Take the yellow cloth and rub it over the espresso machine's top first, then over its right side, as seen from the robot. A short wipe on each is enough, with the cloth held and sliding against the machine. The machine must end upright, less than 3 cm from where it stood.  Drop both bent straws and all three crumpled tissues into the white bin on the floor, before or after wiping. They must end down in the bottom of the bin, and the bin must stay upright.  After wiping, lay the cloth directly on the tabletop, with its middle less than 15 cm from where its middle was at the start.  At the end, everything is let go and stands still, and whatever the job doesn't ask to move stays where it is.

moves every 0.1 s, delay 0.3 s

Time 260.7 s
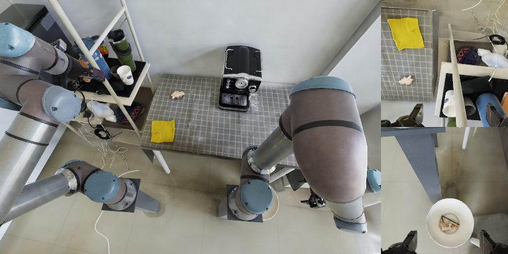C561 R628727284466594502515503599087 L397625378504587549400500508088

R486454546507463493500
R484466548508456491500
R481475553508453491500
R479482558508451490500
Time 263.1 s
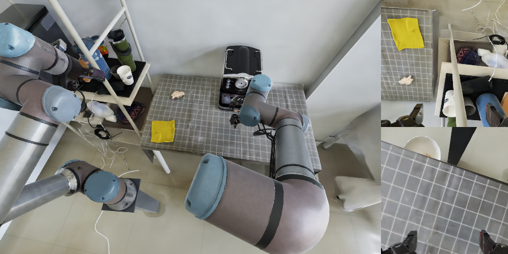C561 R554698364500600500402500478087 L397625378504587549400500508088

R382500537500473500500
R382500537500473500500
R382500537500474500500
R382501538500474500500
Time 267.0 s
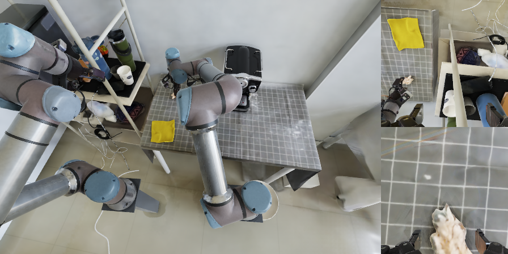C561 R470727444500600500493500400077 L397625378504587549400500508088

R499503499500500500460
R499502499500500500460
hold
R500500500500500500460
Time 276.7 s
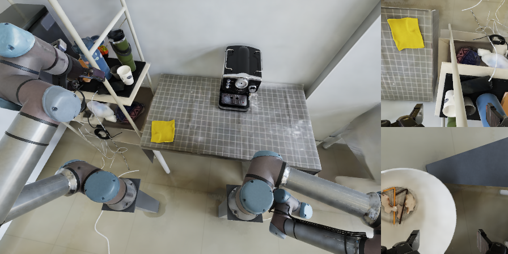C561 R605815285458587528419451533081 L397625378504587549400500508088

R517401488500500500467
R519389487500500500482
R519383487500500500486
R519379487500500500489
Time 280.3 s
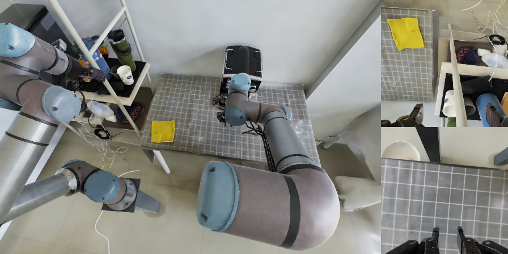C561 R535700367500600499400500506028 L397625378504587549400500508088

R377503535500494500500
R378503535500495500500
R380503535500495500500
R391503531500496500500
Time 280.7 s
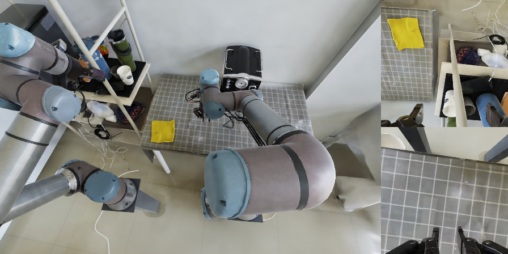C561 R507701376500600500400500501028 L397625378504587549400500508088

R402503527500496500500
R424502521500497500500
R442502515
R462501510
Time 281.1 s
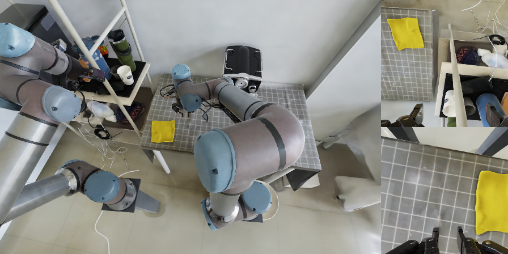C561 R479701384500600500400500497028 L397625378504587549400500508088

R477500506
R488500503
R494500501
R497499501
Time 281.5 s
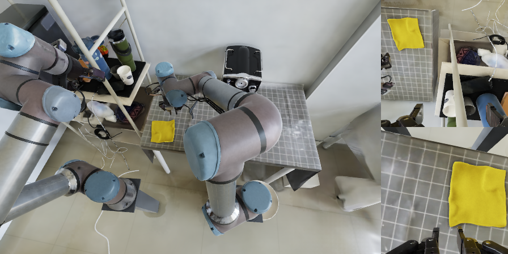C561 R466702387500600500400500495028 L397625378504587549400500508088

R498499500
hold
hold
hold
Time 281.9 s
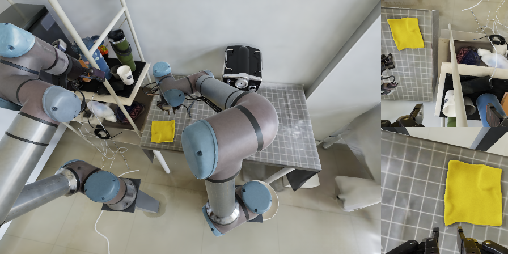C561 R465702388500600500400500495028 L397625378504587549400500508088

hold
R501508500
R501516500
R501537500
R501557501500501500500
R501566501
R501571501
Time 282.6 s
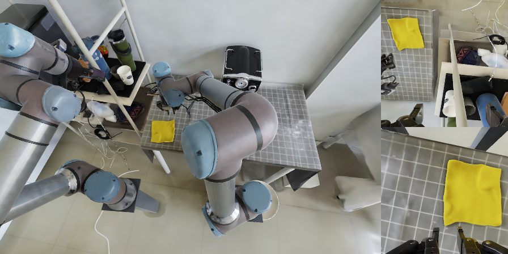C561 R465704388500600500400500495028 L397625378504587549400500508088

R501560500
R501549500500501500500
R501536500
R501527500
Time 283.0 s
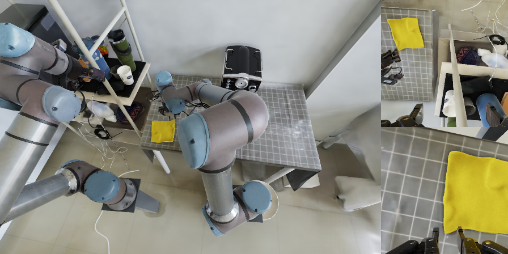C561 R465719388500600500400500496028 L397625378504587549400500508088

R501518500
R501511500
R501507500500501500472
R501504500500501500472
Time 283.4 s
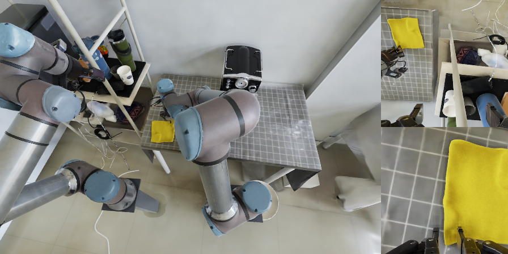C561 R465728388500600500400500496028 L397625378504587549400500508088

R501503500500501500472
hold
R502501499500500500479
R501501499499500500491
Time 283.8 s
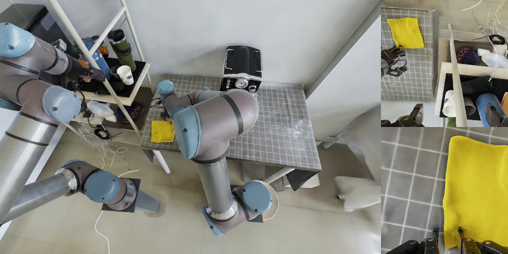C561 R464729388500600500400500497021 L397625378504587549400500508088

R501500499499500500490
R501500499499500500490
hold
hold
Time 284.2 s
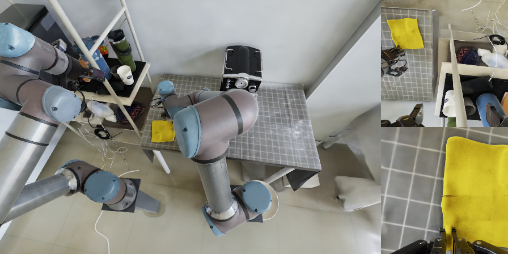C561 R465729388500600500400500497009 L397625378504587549400500508088

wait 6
R499492498
R498485497
R495463494
R491441492
R489416491
R488399490
R495388498
R502382505
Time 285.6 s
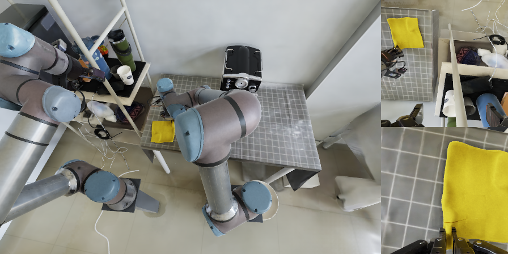C561 R464721387500600499400500497009 L397625378504587549400500508088

R517385521501511500490
R530390534501521500490
R546403549501530500491
R557414560501535500490
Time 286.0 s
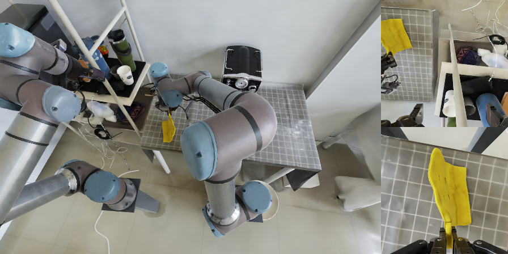C561 R463695387500600499400500498009 L397625378504587549400500508088

R566425569500537500490
R571433574500537500490
R574439577500537500491
R575442579500537500491
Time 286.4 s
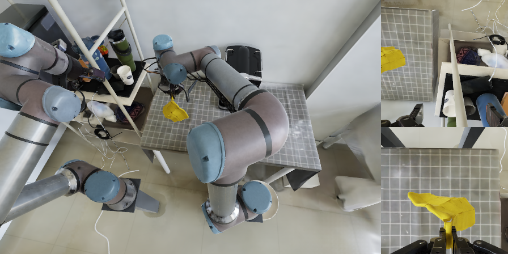C561 R473673399500600500403500523009 L397625378504587549400500508088

R575444578500536500491
R574445577500536500491
R567450569500532500491
R560455562500529500491
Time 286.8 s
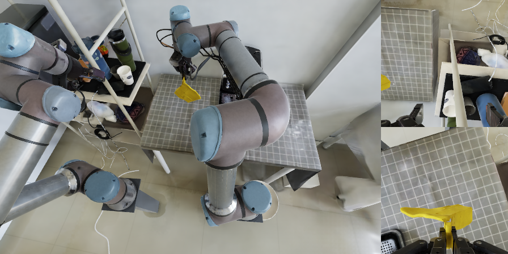C561 R491659419500600500414500551009 L397625378504587549400500508088

R547465547500522500491
R535473535500517500491
R523483521500511500491
R513489512500506500491
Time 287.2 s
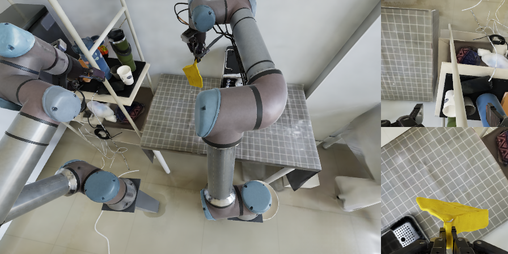C561 R506647435500600500431500572009 L397625378504587549400500508088

R507493506500503500491
R503495502
R502496500
R501497500
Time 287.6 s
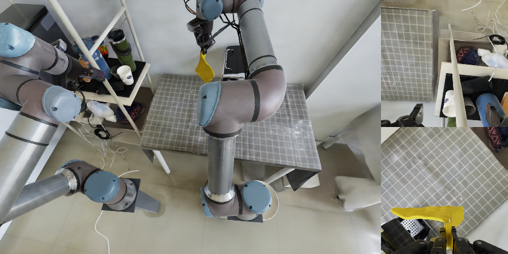C561 R511644440500600500437500578009 L397625378504587549400500508088

R501498499
hold
hold
hold
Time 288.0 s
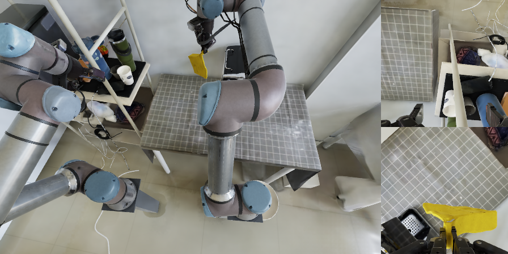C561 R512643441500600500438500578009 L397625378504587549400500508088

hold
hold
hold
hold
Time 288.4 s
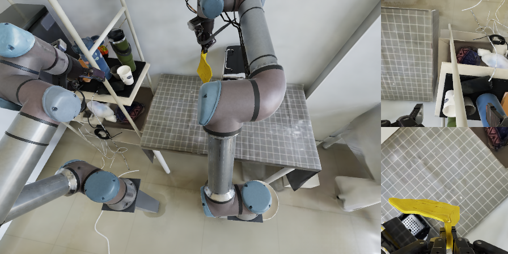C561 R512643441500600500438500578009 L397625378504587549400500508088

hold
hold
hold
hold
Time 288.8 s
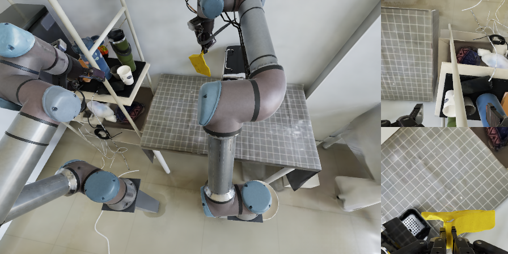C561 R512643441500600500438500578009 L397625378504587549400500508088

hold
hold
hold
hold
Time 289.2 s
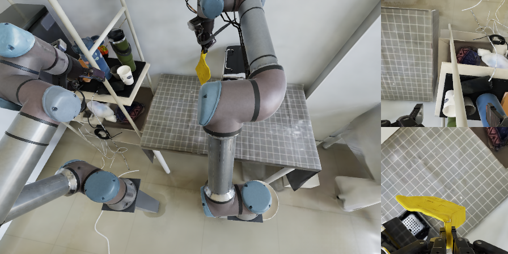C561 R512643441500600500438500578009 L397625378504587549400500508088

hold
hold
hold
hold
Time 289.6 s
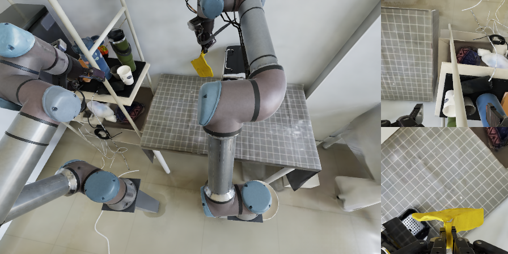C561 R512643441500600500438500578009 L397625378504587549400500508088

hold
hold
hold
hold
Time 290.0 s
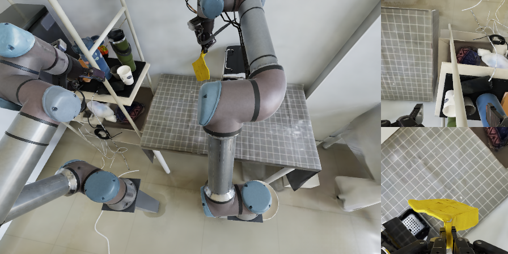C561 R512643441500600500438500578009 L397625378504587549400500508088

hold
hold
hold
hold
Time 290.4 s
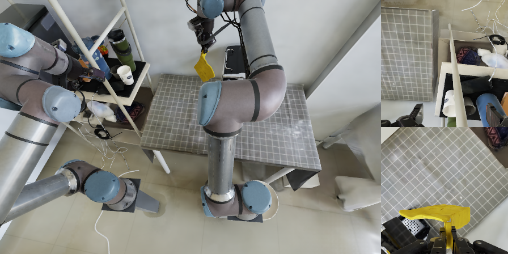C561 R512643441500600500438500578009 L397625378504587549400500508088

hold
hold
hold
hold
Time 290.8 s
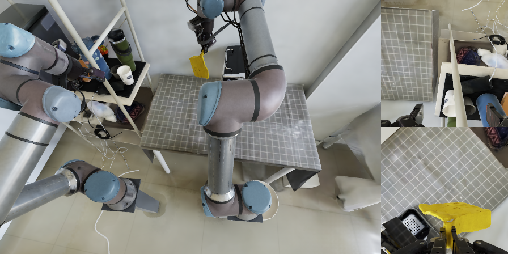C561 R512643441500600500438500578009 L397625378504587549400500508088

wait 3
R507500501
R514501502
R536503504500502500491
R556505506
R576505508501504500491
R590506510501505500491
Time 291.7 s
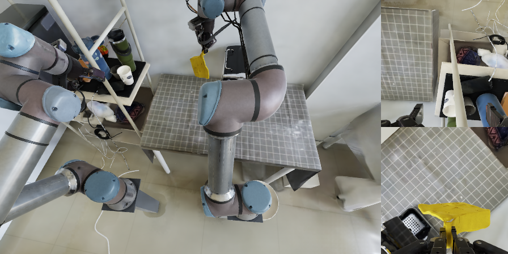C561 R513643441500600500438500578009 L397625378504587549400500508088

R589509508501504500491
R585512506500504500491
R576516502
R569519499
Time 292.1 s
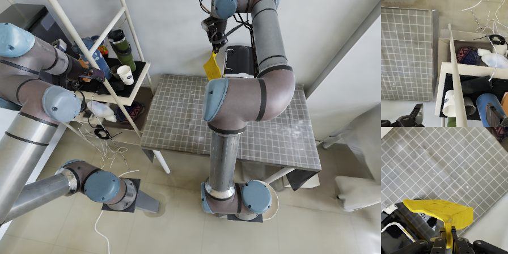C561 R532645443500600500440500580009 L397625378504587549400500508088

R564520496
R561519495
R558514493
R556509492
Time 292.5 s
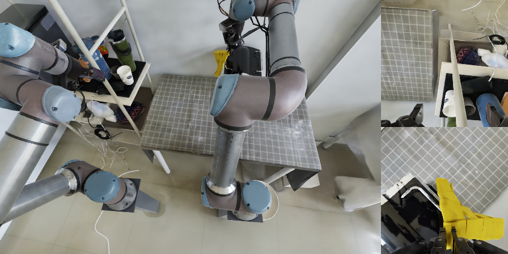C561 R550650444500600499442500581009 L397625378504587549400500508088

R556498492
R556489492
R557477491
R557465491
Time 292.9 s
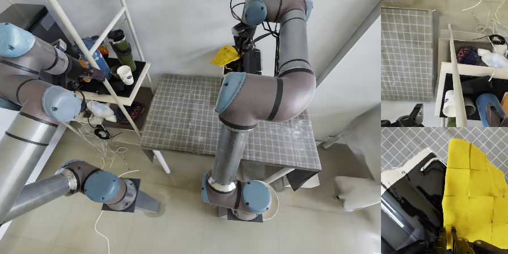C561 R564653442500600500442500582009 L397625378504587549400500508088

R552449489501498500491
R546437487501496500491
R534425484501489500491
R524416481500484500491
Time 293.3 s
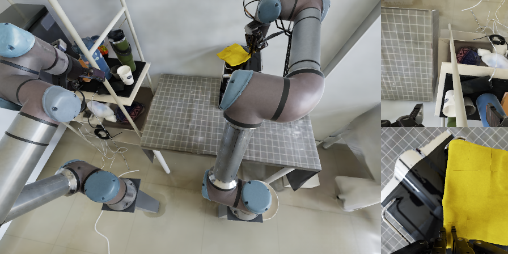C561 R577647440500600500442500582009 L397625378504587549400500508088

R520416478500479500491
R519418475500477500491
R522435476500470500491
R524451478500464500491
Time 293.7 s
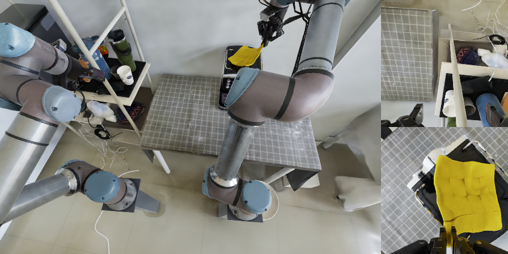C561 R585629437500600500435500576009 L397625378504587549400500508088

R530468479500456499491
R535480479500450499491
R540490479500445499491
R544497478500443500491
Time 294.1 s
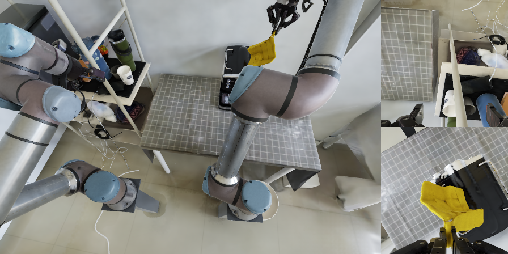C561 R590614431499600500417500556009 L397625378504587549400500508088

R544504478500441500491
R544512479500441500491
R539519482502440501491
R535524484503440502491
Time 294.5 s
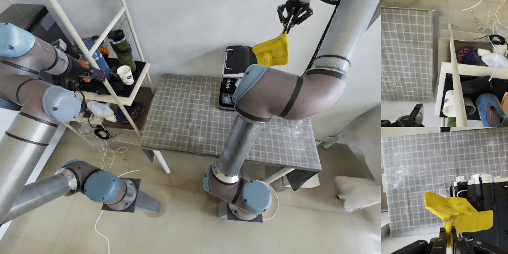C561 R600612427500600500401500514009 L397625378504587549400500508088

R530530486505440503491
R526535487505440505491
R522540489506441505491
R519545490506441505491
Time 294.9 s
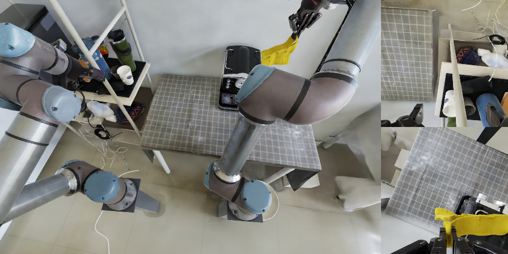C561 R609617423498600500407499464009 L397625378504587549400500508088

R515548492506441506491
R513551492506441506491
R510553494508441507491
R508554494510442509491
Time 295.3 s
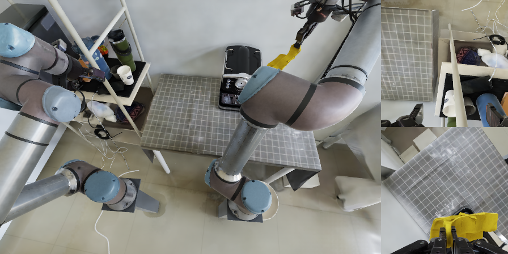C561 R614626420494600503431497428009 L397625378504587549400500508088

R505554496514445513491
R503555497518447516491
R501554498520449519491
R499554499521451521491
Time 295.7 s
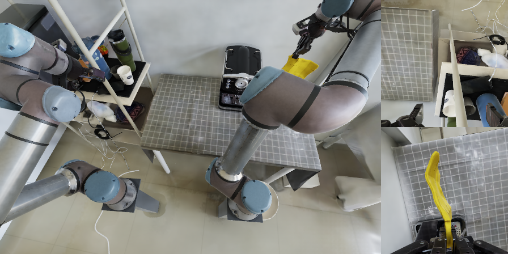C561 R616641419484599504479500402009 L397625378504587549400500508088

R498549499520456520491
R498545500518461519491
R498535499514470515491
R498526499510478511491
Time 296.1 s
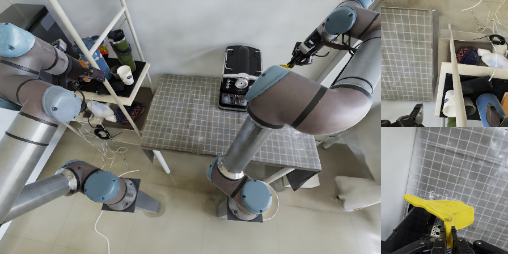C561 R616653418466594508520516403009 L397625378504587549400500508088

R499517499507486507491
R499510500504492504491
R500506500502496502491
R500503500
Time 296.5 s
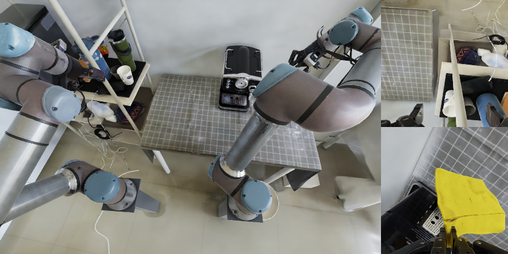C561 R616661418454588509539529412009 L397625378504587549400500508088

hold
hold
hold
hold
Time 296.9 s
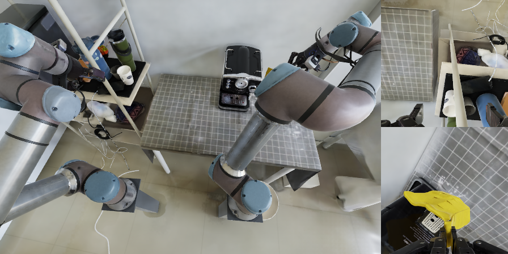C561 R616663418451587508542532415009 L397625378504587549400500508088

hold
hold
hold
hold
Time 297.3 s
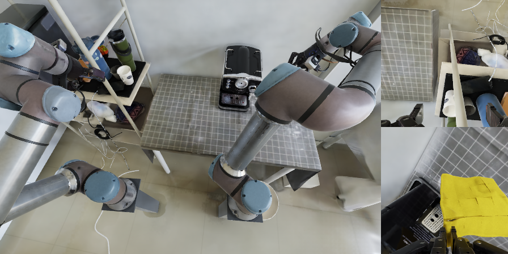C561 R616663418451587508542532415009 L397625378504587549400500508088

R498501500501500504491
R496503501501500508491
R490509502503500518491
R485513503505500528491
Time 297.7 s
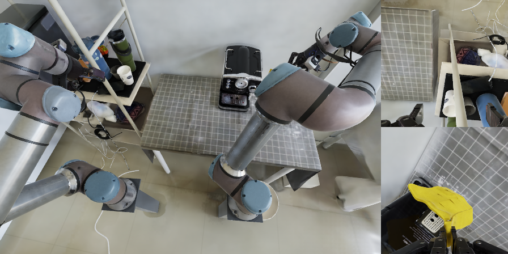C561 R616663418451587508542532415009 L397625378504587549400500508088

R479518504507500539491
R475521505508500547491
R472521506509501551491
R472520507509501553491
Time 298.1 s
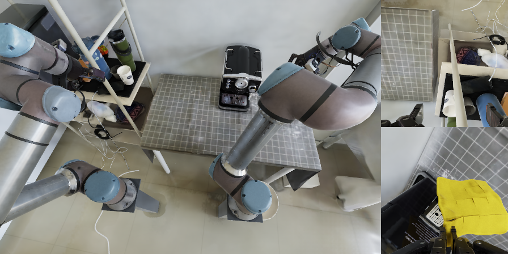C561 R613666419437577510536541416009 L397625378504587549400500508088

R468519509509501549491
R464519510508501544491
R457517512507502539491
R452515513506501535491
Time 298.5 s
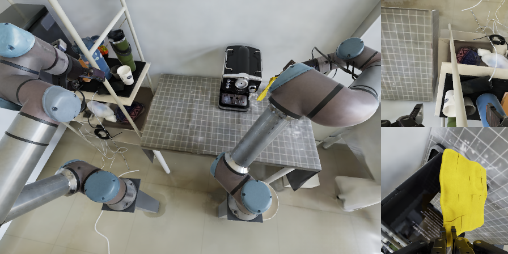C561 R605671419410542514515558420009 L397625378504587549400500508088

R455510515504501527491
R461506516503501520491
R472499520502501512491
R480494524501500507491
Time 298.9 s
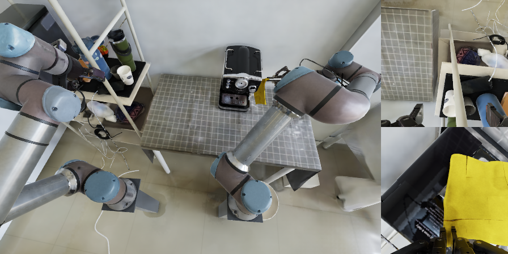C561 R595675422402511516495564423009 L397625378504587549400500508088

R490488530501500503491
R496484536
R500480540
R502478543
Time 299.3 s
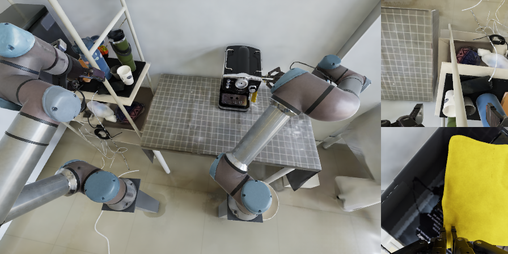C561 R589675427401501517488564424009 L397625378504587549400500508088

R505479539
R507480535500500499491
R518483519499500495491
R529485505498500491491
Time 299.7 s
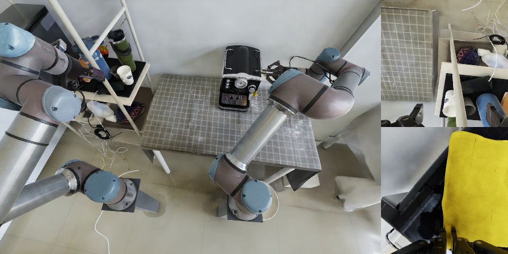C561 R590670436401500517487564424009 L397625378504587549400500508088

R536488486493501481491
R543492470488502472491
R543492456483504463491
R543494447479506457491
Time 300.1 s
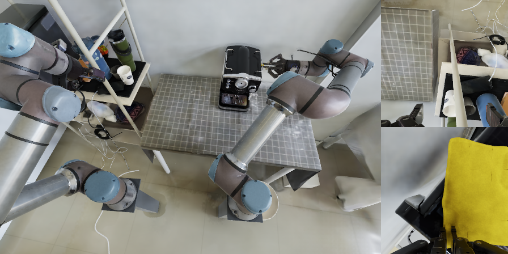C561 R594667440402505517490564423009 L397625378504587549400500508088

R540495447479506457491
R536496450480507459491
R529497460484506468491
R523497469488505475491
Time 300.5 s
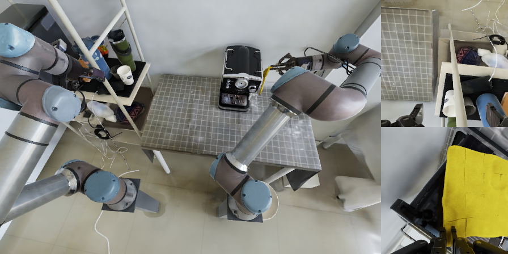C561 R604665430408536516506553415009 L397625378504587549400500508088

R515497480493503484491
R509498488496502490491
R505498494498501495491
R502498497499500497491
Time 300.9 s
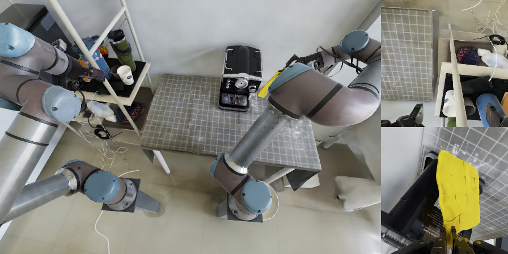C561 R611665420421560513514538409009 L397625378504587549400500508088

R501498499
hold
hold
hold
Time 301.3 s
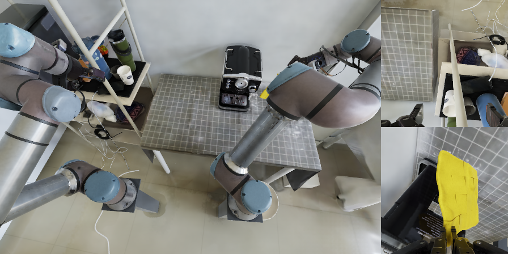C561 R612665419424564513515536408009 L397625378504587549400500508088

hold
hold
hold
hold
